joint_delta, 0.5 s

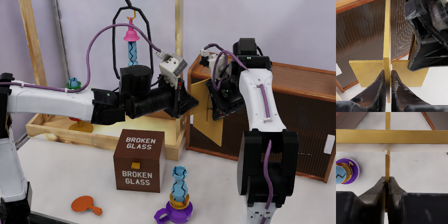R joints 16 85 96 -61 -24 -28, 325 -153 293, 43 56 -71, 79 -61 0, 4. L joints -60 90 74 12 -23 -1, 306 -94 339, 79 -61 -6, -61 -79 1, 4. Camera -545 -301 884, 79 26 -55, 31 -95 0

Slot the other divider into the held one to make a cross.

R500500500500500500496 L499502466539499501496
